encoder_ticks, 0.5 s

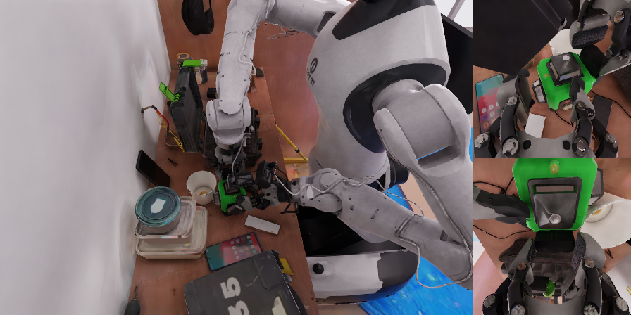R joints -153 98 145 -83 16 -16 59, 348 70 115, 1 0 -100, 99 14 1, 54. L joints 117 -53 -58 -130 77 33 -4, 314 148 113, 94 -21 -28, -22 -98 0, 53. Camera 357 592 790, -4 -65 -76, -100 6 0
306,3166,3694,1105,2227,1866,2714,54,3381,1447,1390,568,2919,2421,2004,53

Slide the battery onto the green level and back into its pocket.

285,3086,3685,1044,2163,1869,2595,44,3382,1449,1390,570,2916,2421,1995,53
